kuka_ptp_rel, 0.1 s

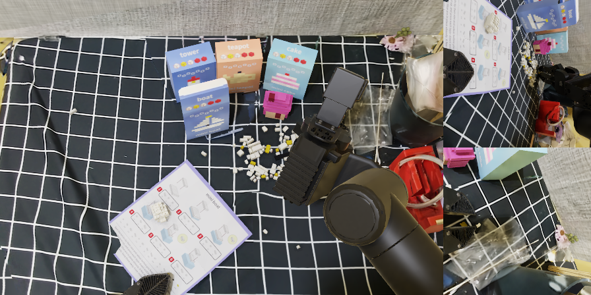R joints -16 -12 34 -91 -64 22 -75, 507 -156 17, 57 -33 -76, -50 -87 0, 17. L joints 40 23 -2 -100 3 -20 -35, 253 136 16, 63 -70 -33, -75 -66 0, 0. Camera 153 47 836, 37 -1 -93, -3 -100 0

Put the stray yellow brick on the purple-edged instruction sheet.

R: PTP_REL {A1 -0.15, A2 -0.16, A3 0.24, A4 0.03, A5 -0.28, A6 -0.15, A7 -0.07}
R: GRIP(16.0)
L: PTP_REL {A1 -0.02, A2 0.00, A3 -0.02, A4 -0.01, A5 -0.01, A6 0.06, A7 0.02}
